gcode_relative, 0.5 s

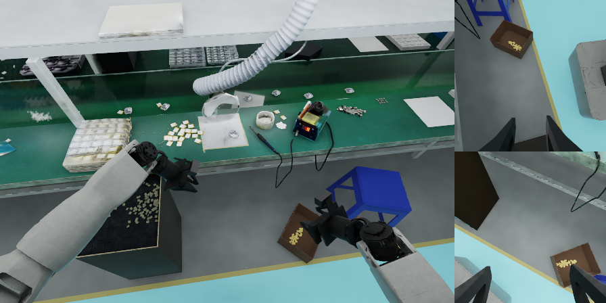R 415 -208 177, 54 40 -74, 60 -80 0, 72. L 515 167 173, -8 -64 -77, -99 13 0, 28. Base. Camera 160 57 860, 59 0 -80, 1 -100 1

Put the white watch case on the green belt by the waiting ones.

T1 G91 G1 X0.0 Y0.0 Z0.0 A0.0 B0.0 C0.0 S72.5
T2 G91 G1 X0.0 Y0.0 Z0.0 A0.0 B0.0 C0.0 S28.2
M100 (base) 23.8 -6.9 1.8
